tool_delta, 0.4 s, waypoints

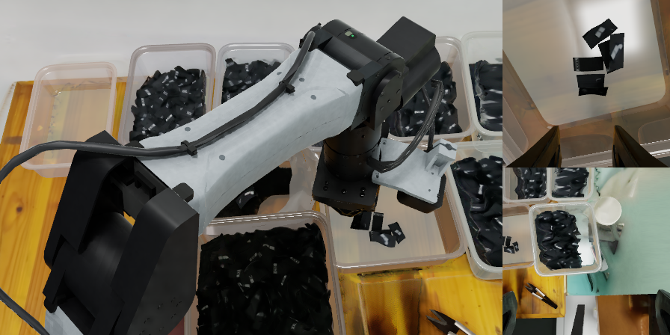R 318 404 262, 0 89 46, 100 1 -2, 98. L 68 638 354, 6 100 6, -27 7 -96, 38. Camera 703, -7 85 53, 100 8 0

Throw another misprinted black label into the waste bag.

R500500500 L505497499502500505501
